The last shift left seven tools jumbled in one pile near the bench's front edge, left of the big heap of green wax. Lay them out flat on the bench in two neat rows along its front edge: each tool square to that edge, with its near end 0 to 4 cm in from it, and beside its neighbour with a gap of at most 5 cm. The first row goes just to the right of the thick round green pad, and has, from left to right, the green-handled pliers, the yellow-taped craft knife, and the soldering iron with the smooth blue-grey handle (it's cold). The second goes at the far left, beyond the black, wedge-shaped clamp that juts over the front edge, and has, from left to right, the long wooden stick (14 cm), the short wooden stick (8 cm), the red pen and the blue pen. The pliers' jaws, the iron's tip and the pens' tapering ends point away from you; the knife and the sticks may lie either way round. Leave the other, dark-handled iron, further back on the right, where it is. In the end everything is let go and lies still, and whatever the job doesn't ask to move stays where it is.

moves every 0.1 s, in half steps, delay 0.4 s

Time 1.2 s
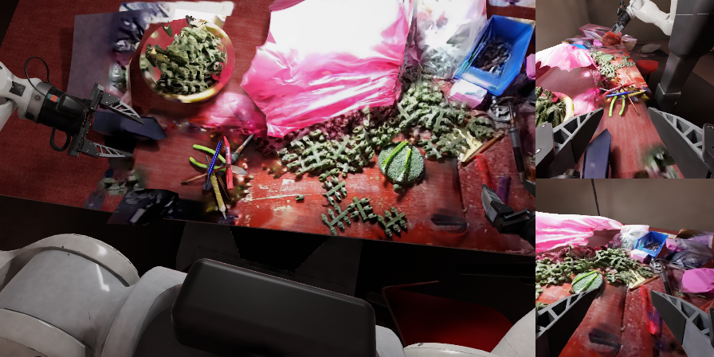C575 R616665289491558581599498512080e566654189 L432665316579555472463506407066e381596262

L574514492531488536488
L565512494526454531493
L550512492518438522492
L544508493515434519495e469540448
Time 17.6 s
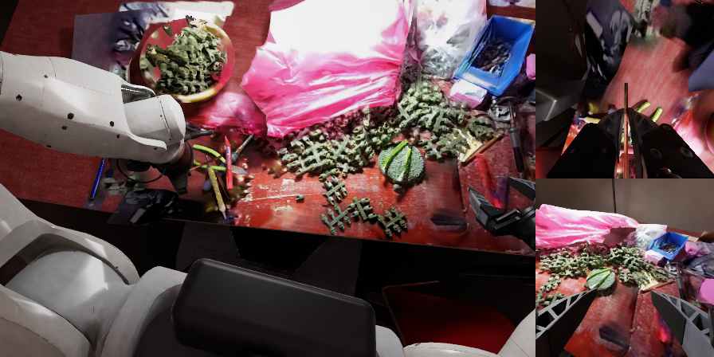C575 R602664290468563571591499541078e577647187 L448685303497600499466500594005e405557288

R388498499488424478493e603410549 L422486511498474509496
R391498500490424478495e606394571 L422488509496472509496
R398504494491422473493 L422490509496472507496
R400498502499424471495 L422494509498472507496
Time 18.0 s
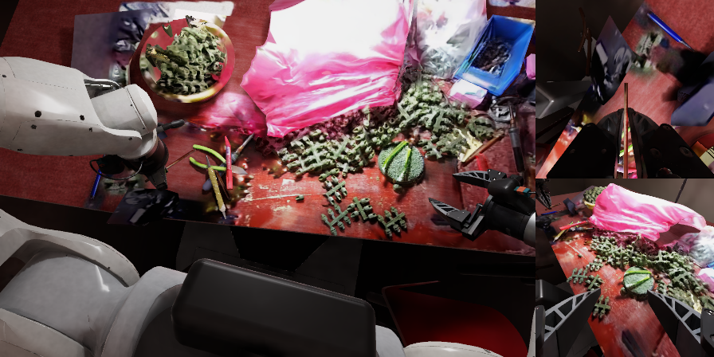C575 R580667288447574542562499579067e592635189 L436683303493600495450501587005e401554282

R401488516508424473492e514502634 L420496509496472509496
R391486525511424479494e506490651 L421498507496472507496e511490502
R383490525514422480492 L421502507496472507496e510494506
R383494525517418477495e479460674 L419506505494472508496
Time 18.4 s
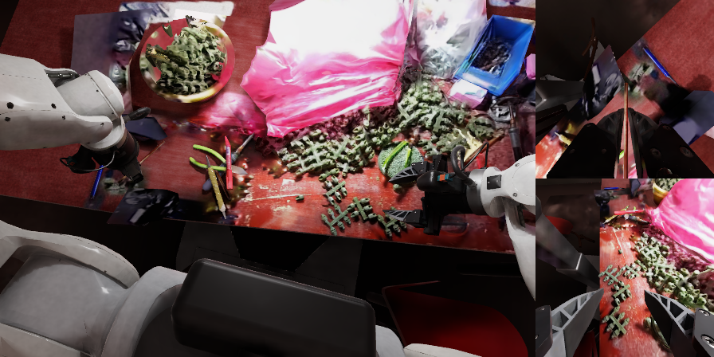C575 R556671284446584503510503599058e605623206 L421681304489599490434501575005e401550277

R381496527521418478493e458458675 L421510505493472506496
R383500527524420482495 L420512503493472506496
R377506520523422486493 L422516503493472506496
R373516511519422487495e392470638 L423518505493472506496e502524524
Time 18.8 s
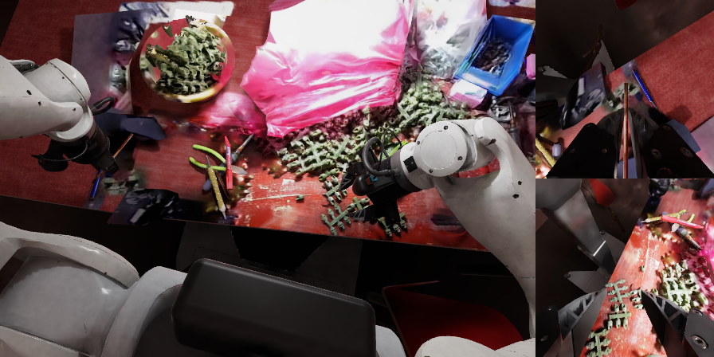C575 R533674283462590480457502590049e604621234 L406681304488598483421500561005e401550277

R372520507520422489492e379472620 L424520502493474506496e503526530
R372520509524422490494 L420520503491476506496
R369524503523422494493 L422522503491474504496
R370528497522420497495 L423524505493474504496
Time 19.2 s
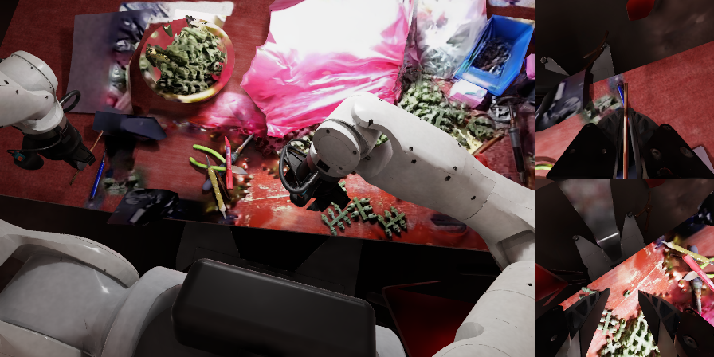C575 R510678285486596478416500554040e589617262 L391684305489596476410501543005e399555279

R387524495518434500494e385468545 L435522504495478503496e500542527
R404520495515446502500e405458534 L445518503495482503496e507536529
R437510505513462501500 L459510502495488503496
R459506502508476500500 L471508501499492502496
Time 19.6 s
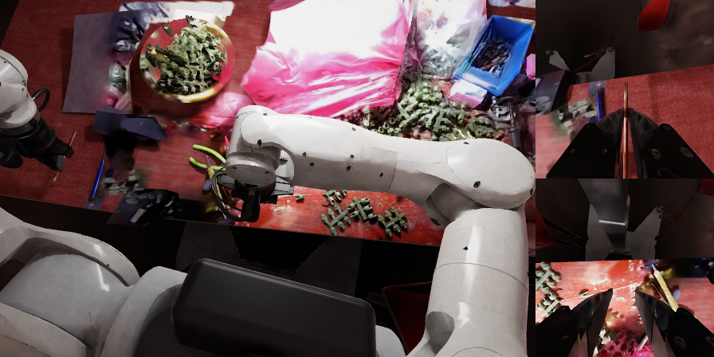C575 R486684288500600491400500500031e565613279 L376688306492594468403501526005e398562284

R480504501504488501500e475476508 L486504501
R494502499e489476507 L496502501e509502510
R502498508 Le511500512
L496498499
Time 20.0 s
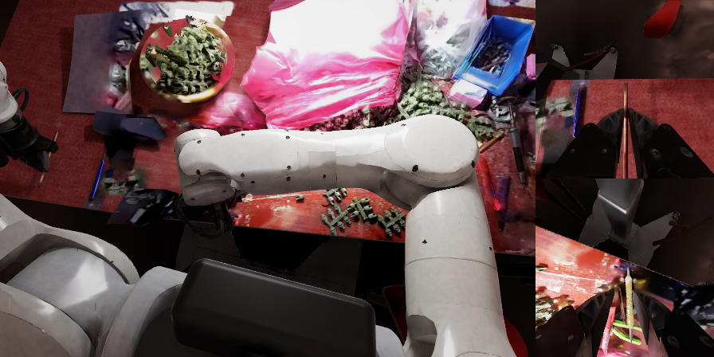C575 R472687287500600499404500472027e551609284 L368691306494593465401500516005e398568288

hold
hold
hold
R499516502 L498512500
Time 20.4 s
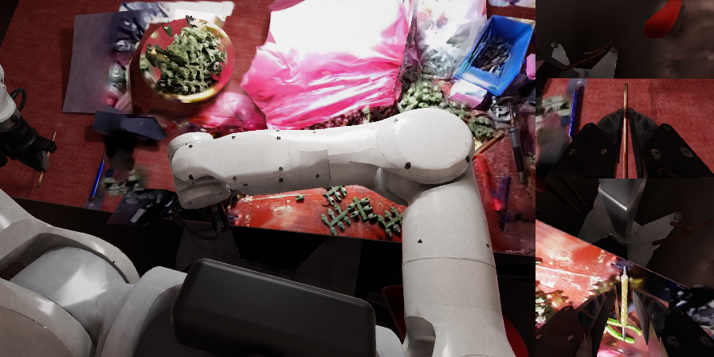C575 R471687287499600500405499470027e549607285 L368691306494593465401500516005e399569289

R497534505500502498500 L498524500
R497548503e482500500 L500534500
R496554499e482502500 L498538500e506532517
R500542502 L498534500e509528518
R500532500 L496524499
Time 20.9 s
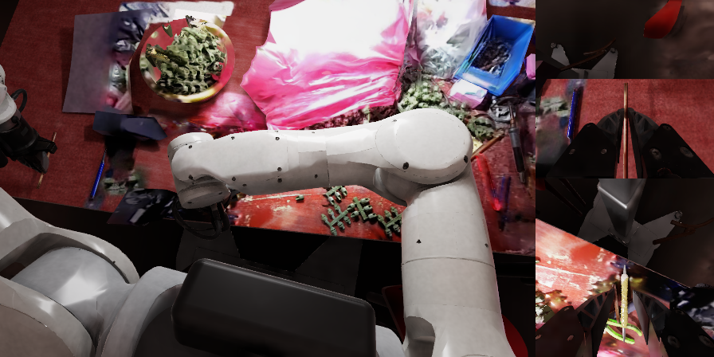C575 R471690288500600500404500471027e548607285 L368693306494593465401500516005e399570289

R497524497 L498518500
R499518496 L500516500
R499512496 L498512500
R500508498 L499508502
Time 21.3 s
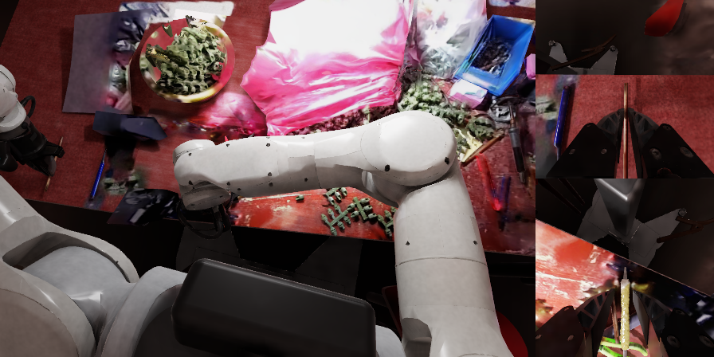C575 R470699288500600500404500471027e545608285 L368700306494593465401500516005e399575292

R498504499500500502473 L499504502500500500514e508504508
R500502498500500502473 L500502500500500500514e508502508
R501502496500500500487 L496500501500500502510
R501502498500500500487
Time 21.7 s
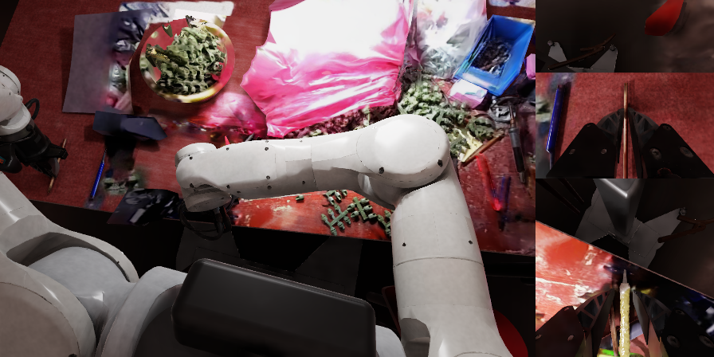C575 R470701288500600500404500471027e545610284 L368702306494593465401500516005e399577292

R501502498500500500487
hold
hold
R501494498 L500492498
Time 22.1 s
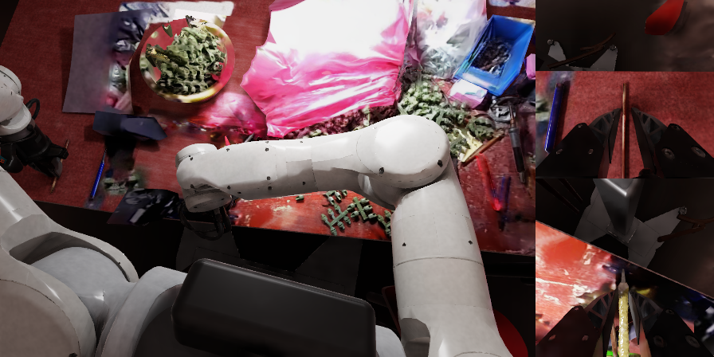C575 R470702288500600500404500471014e545610284 L368702306494593465401500516017e400577293

R501488498 L500484498
R500466500 L500464502
R499448502e504462509 L500448502
R499444504e502456510 L501442504
R500446508 L500444502
R499468506 L500468502
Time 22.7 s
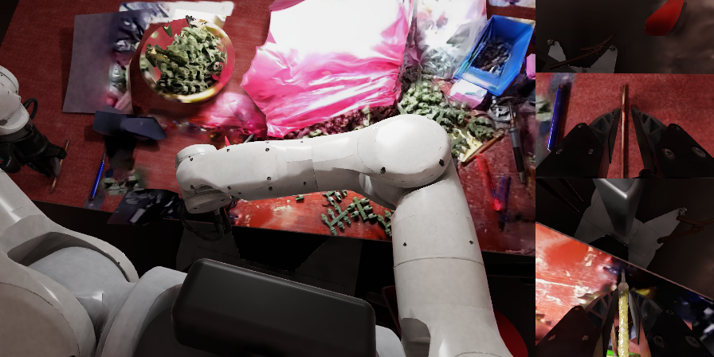C575 R470698287500600499404500471014e545607285 L367698306494593465401499516017e401573292

R501488504 L502490501
L501498498
hold
hold
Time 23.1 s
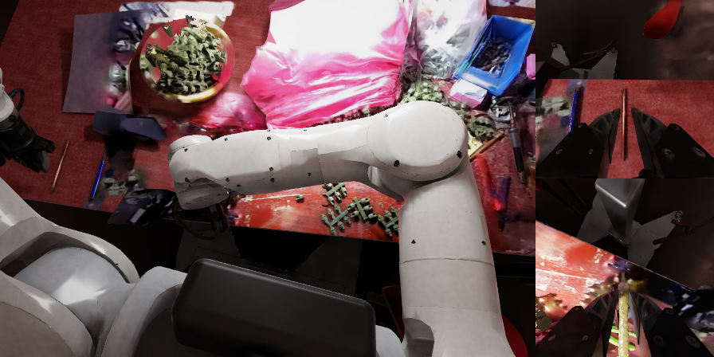C575 R470690288500600500404500471014e546603286 L367689306494594465401499516017e402567291

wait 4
R515496501498502500490 L513498501
R531492499 L525496502502498500500
R561484497498504499490 L545490506504496499500
R583478496498508499490e573460495 L559486506506496499500
R611474498498510499490e599452482 L578484508508496498500
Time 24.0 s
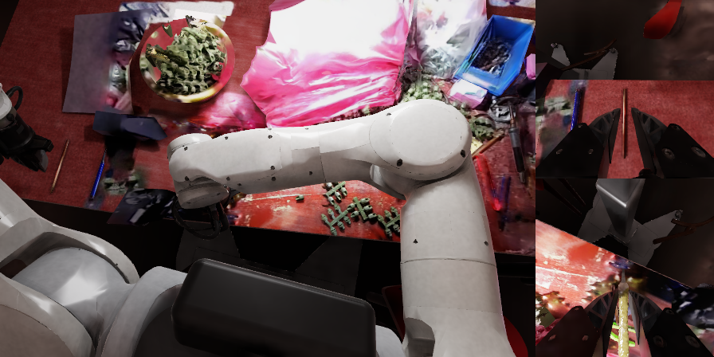C575 R471689287500600500404499471014e549601286 L368689306494593465401499516017e402565291

R631470499497510497490 L590482507508494498500e533454498
R637470497495512497490 L597480509510494498500e537454499
R637474497498514499490 L595482508510496498500
R639478497498514499490 L596484507508496498500
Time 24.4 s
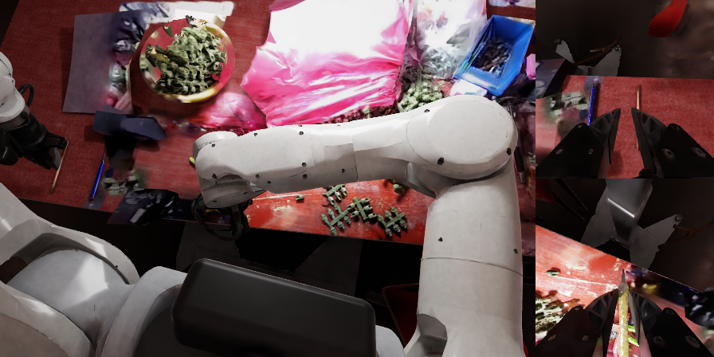C575 R486685285500600497403499474014e562596283 L380687307495595469401499512017e406559290

R639480495496514499490 L597484509508494500500
R639484495496514499490 L597486509510496500505
R639488495496514501490 L598490507510496498505e523476492
R638496493496516501490 L598492507508494498500e519482495
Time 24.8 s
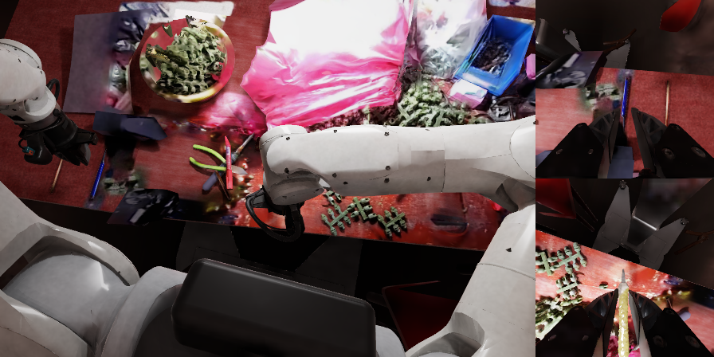C575 R513680283501600494402500481014e585589272 L399683308498597474400500507017e412551289

R638500493496518499490 L599492509508494498500
R637506489496516499490 L599494509510496500500
R638510493496516501490e543524380 L596496507510496500500
R637516489496516501490e531528390 L597500503508496500500e525498510
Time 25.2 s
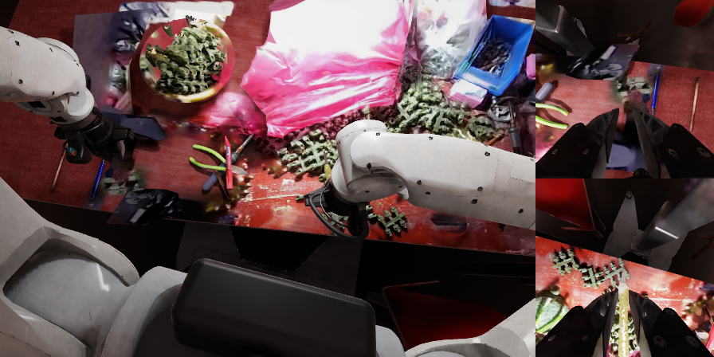C575 R540678282501600490401500487014e603586252 L419681310499598481400500501021e419546289

R636526485496516499490 L596502505508496500500e522504513
R633530482494516499490 L600504504508496498500
R634532484494516501490 L598506505508496500500
R639518505500514498490 L598508505507496502500
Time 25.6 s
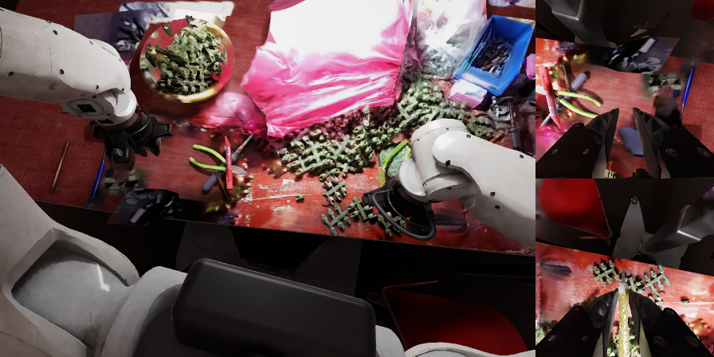C575 R568679281501599488400500494014e613587231 L438680313500599489400499497021e426543290

R655510518503510495490e483416531 L597508503506496501500e535518524
R645508514500510492490e486448528 L584506506508496500505e522520521
R619510506498508492490 L571506505506496499505
R574512500499504496490 L550504504
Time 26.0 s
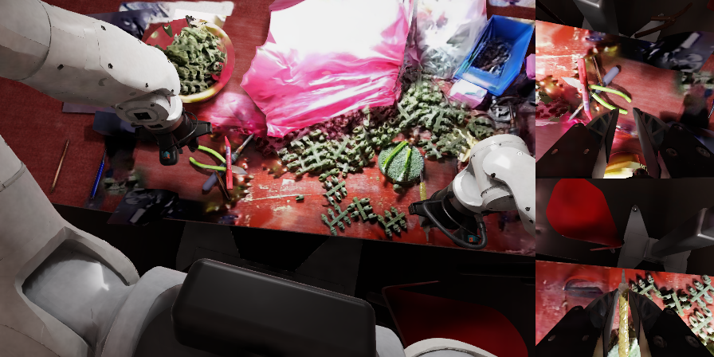C575 R590688275496598481400497504014e614583223 L458681314500600495400500492021e433545294

R543514490496504499490 L532504505502500501500
R518508491e493486520 L515502502
R511504493e494484518 L506500501
R504498501
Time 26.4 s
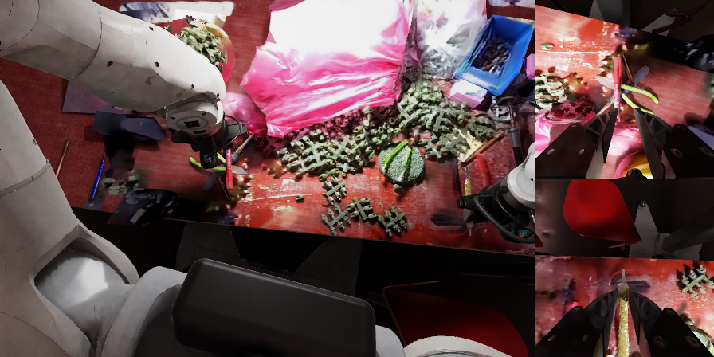C575 R613690277499598482400500509014e612575227 L473682315500600499401500489025e439547297

R505498503
hold
hold
hold
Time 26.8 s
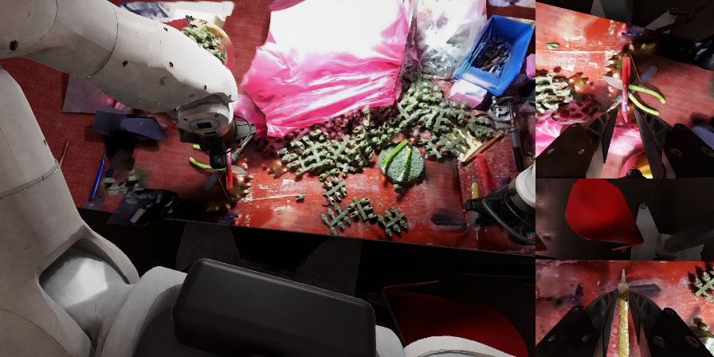C575 R615691276498598481401500510014e611574229 L475682315500600500401500489025e441548298

hold
hold
hold
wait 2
R500512498 L501516506500502500500
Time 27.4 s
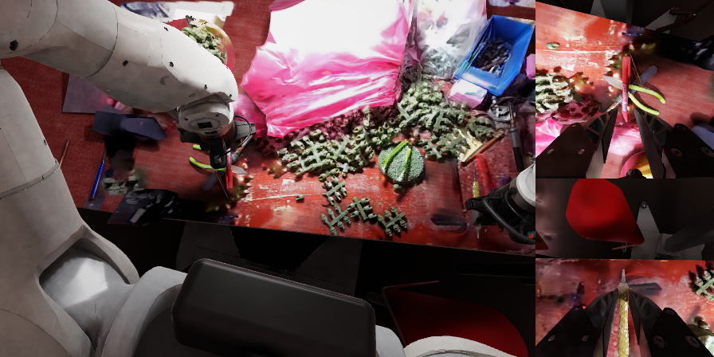C575 R616692276498598481401500510014e611575230 L475682316499600500401499489025e442549299

R500524498 L504530509500506500500
R499534496 L506542507500508498500
R499540496500502500490e486496545 L503546505
R499534496e483490549 L500540502
R503524495 L498532499
R500518502 L500524498
R497516497e489498530 L500518498
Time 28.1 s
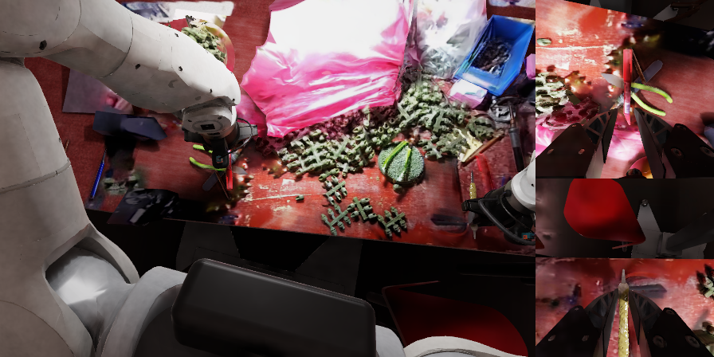C575 R616698276497598482401499512014e611576233 L476689317500600500400500493025e443553302

R496510501e485492530 L500512500
R502506500 L500508500e493510504
R500504502500498500514 L500504502500502500475e490508502
R500504498500500500514 L500500500500500500475
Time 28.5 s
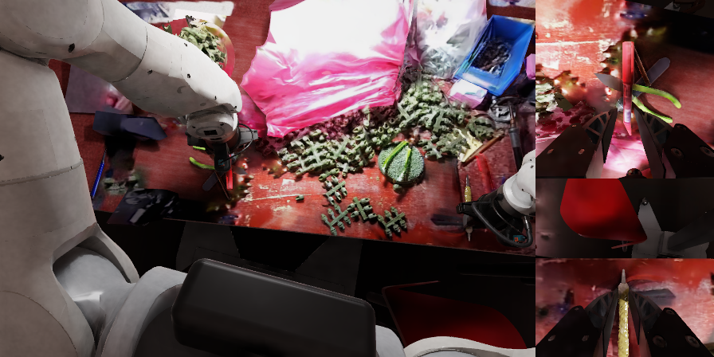C575 R616702275497598482401500512014e609575239 L476694317500600500400500493025e445557304

R498502500500500500511 L500500500500500500488
R498500500 L500500500500500500488
L500500498500500500488
hold
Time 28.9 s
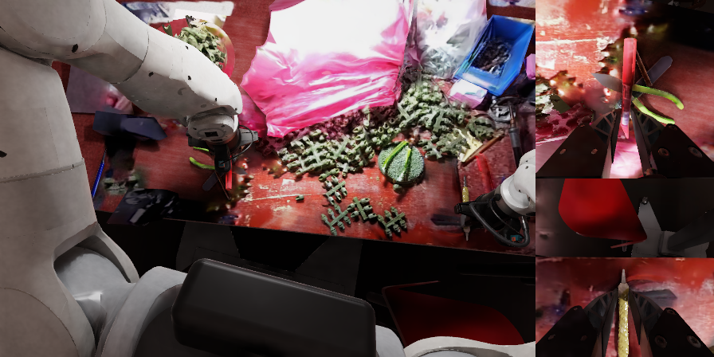C575 R616703275498598481401500511025e607574242 L476695317500600500400500493013e444559305

hold
R498492500 L500492498
R500484500 L500484498
R500464500e488464501 L500466500
R498448500e484450500 L500450500
R500438510 L502446501
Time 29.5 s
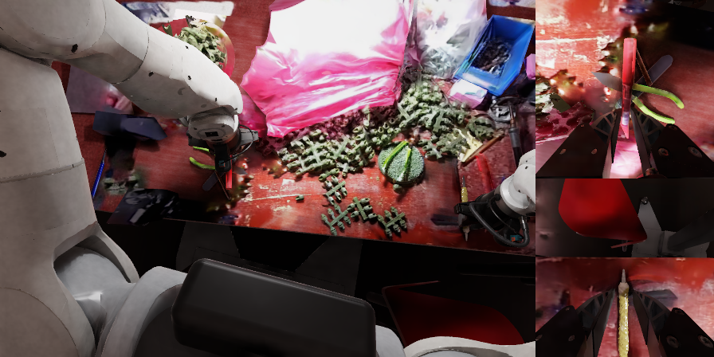C575 R616702275498598481401500511026e607573242 L475695317500600500400500493013e444558304

R501440512 L502448501
R499464506 L502470500
R499486506e491484506 L502488500e484496496
Re493492512 Le488504501
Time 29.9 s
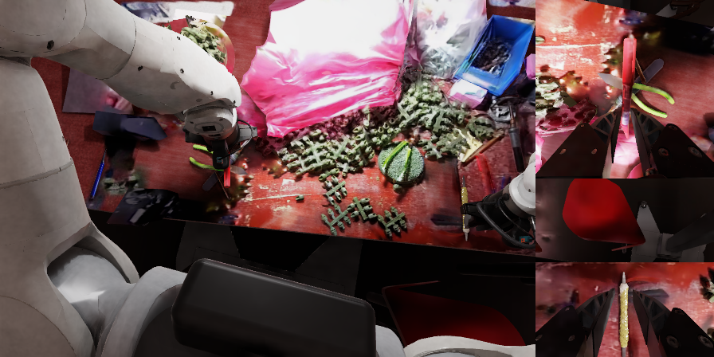C575 R616694274498598480401500511026e605567242 L475687317499600500400499493013e442553302

hold
hold
hold
hold
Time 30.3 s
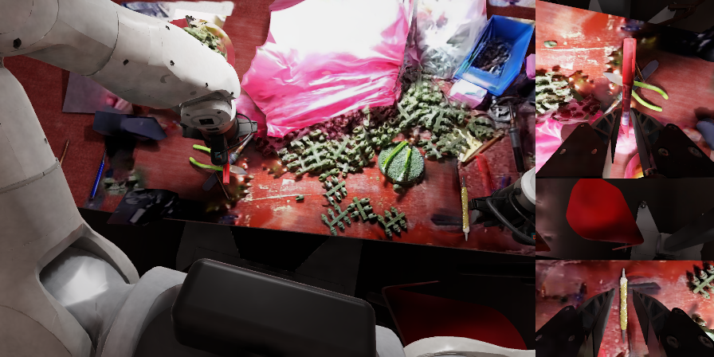C575 R616689275498598481401500511026e604563240 L476683317500600500400500493013e439550299

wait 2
R484498504500496500500 L490500500
R469496508500494500500 L482498500
R441490519502486500500 L465496500502502500490
R422484525504480501500e466466531 L454492499502504500490
R396480530504474501507e456460540 L437492497502504500490
R388476530503470497507 L430490499504504499490
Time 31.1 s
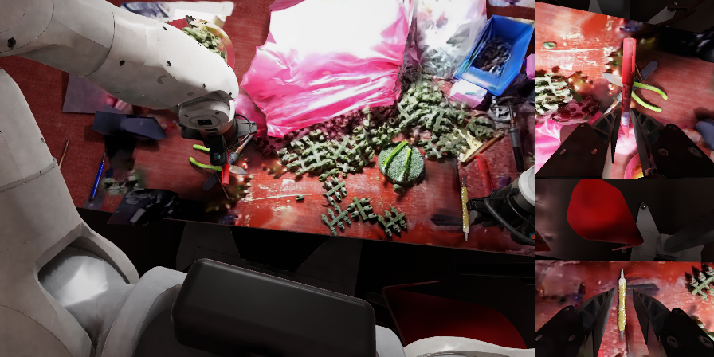C575 R612689276499598481400500508026e602561243 L473683317500600500400500494013e436549298

R376478532504470499507 L425492498502502500490e438492472
R378480532504470501500 L427492497502504500490e437494470
R378482532504468501505 L427494497
R379486528504468499500 L427494497502502500490
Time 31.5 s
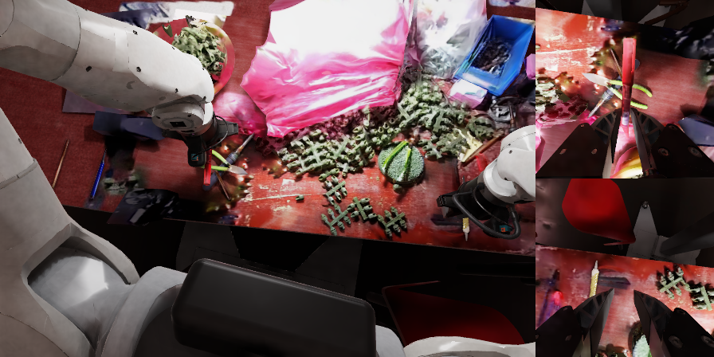C575 R593686281501599484400500493033e596556248 L462681317500600502400500498013e430547295

R377490528504470499505 L426496500504504501490
R377492526502470501500 L425498498
R377496526502468501506e448512550 L425502496502502500490e448504465
R377498528502468500500e446518550 L424504500504504499490e448506465
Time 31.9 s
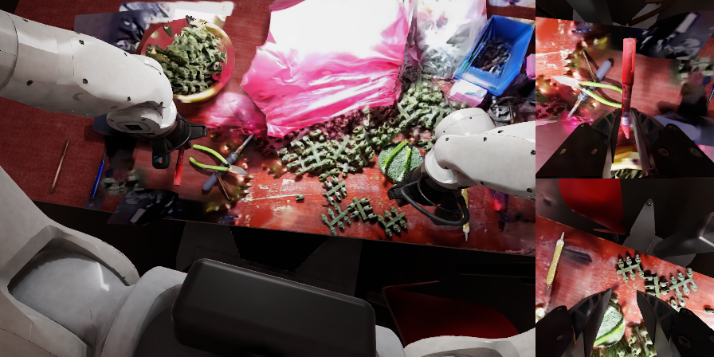C575 R565682289503599489404500470039e585552258 L445680316500600504400500502013e418546288

R375502529502470501505 L426506502
R378504530504470501500 L424506502502502500490
R377506528502470501505 L424510500504504499490
R376506530502468501500 L424512500
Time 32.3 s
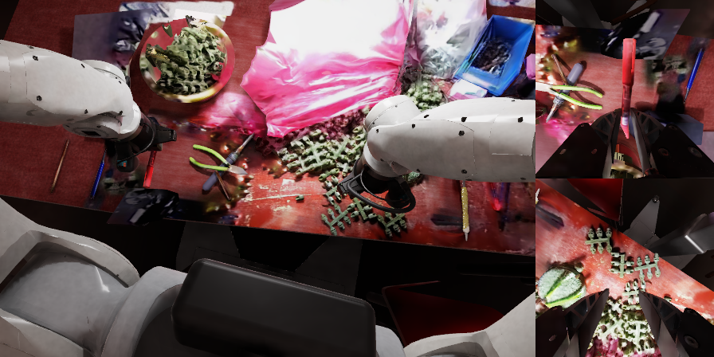C575 R542680294504600491412500453046e574552266 L432681316500600506400500506013e411546283

R374510531502468501506e429542540 L424514500502502501490
R371512529503470503500e427548538 L422514503504504501490e471514484
R370516526503472505505 L424516500e470518485
R371516528503470503500 L426518500502502500490
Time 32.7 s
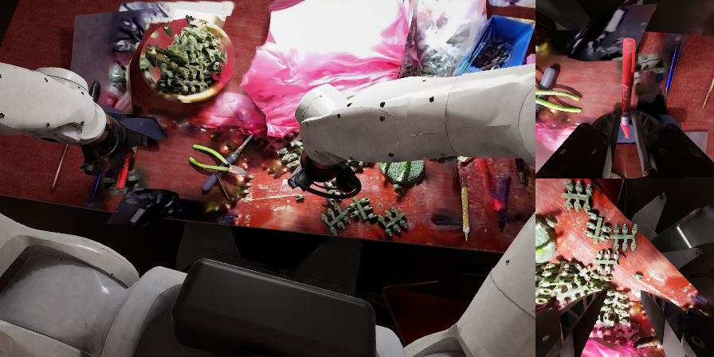C575 R517680301504600495423500436051e560557275 L418683315501600508400501509013e405547279

R368516526501470504505 L424518500504504501490
R368518526501470504500 L423520498
R385518520501474504500 L433520496502502500490
R402516514501480504500 L444516499
